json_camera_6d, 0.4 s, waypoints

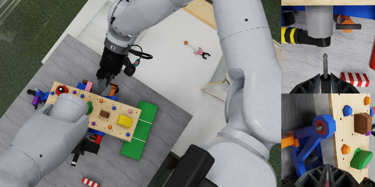R -121 -8 1031, -37 80 47, -31 37 -88, 0. L -190 178 1001, -7 47 88, 95 31 -8, 12. Camera 1240, 0 -23 -97
{"right": {"position": [-0.121, -0.008, 1.031], "rotation": [0.877, 0.466, -0.112, -0.308, 0.368, -0.877], "gripper": 0.000}, "left": {"position": [-0.190, 0.178, 1.001], "rotation": [0.309, -0.830, 0.464, 0.948, 0.307, -0.082], "gripper": 0.012}}

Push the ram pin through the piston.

{"right": {"position": [-0.123, -0.004, 1.033], "rotation": [0.877, 0.467, -0.109, -0.303, 0.364, -0.881], "gripper": 0.000}, "left": {"position": [-0.189, 0.179, 1.001], "rotation": [0.310, -0.830, 0.464, 0.948, 0.308, -0.082], "gripper": 0.000}}
